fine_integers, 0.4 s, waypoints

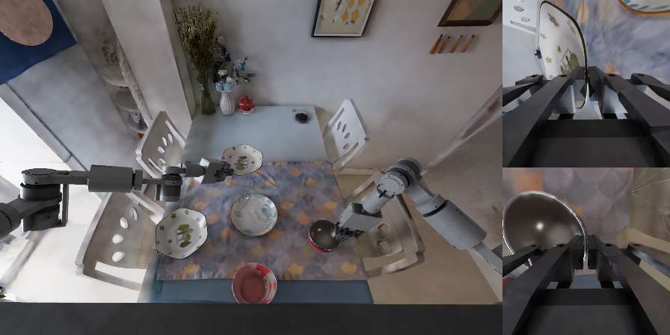R 442 -332 91, 1 9 -100, -16 -98 -9, 5. L 727 104 133, 57 -41 -71, -58 42 -70, 4. Base. Camera 106 -3 888, 65 1 -76, 1 -100 -1
44235,-33207,9073,-30457,2445,8,471,72737,10428,13250,-12003,23370,-9562,413,0,0,0

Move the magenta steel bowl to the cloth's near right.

44244,-32902,8732,-30345,2457,-112,0,72722,10450,13255,-12004,23386,-9542,0,0,0,1
